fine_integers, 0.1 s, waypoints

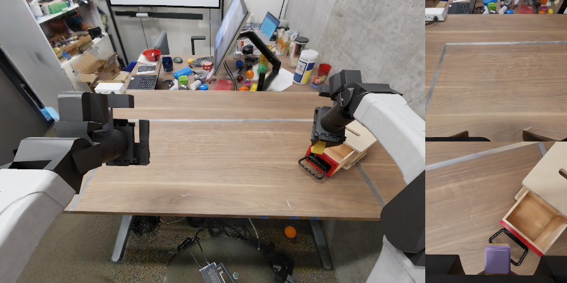R 450 -290 171, 48 -14 -87, -27 -96 1, 28. L 340 247 246, 78 0 -63, -1 -100 -1, 74. Camera 17 39 642, 69 1 -73, 1 -100 0
45032,-28996,17086,29368,-3986,7829,2827,34048,24692,24645,-28336,222,-13462,7364

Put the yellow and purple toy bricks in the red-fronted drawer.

45532,-31993,17308,28214,-7828,6936,0,34041,24691,24626,-28341,220,-13453,7364
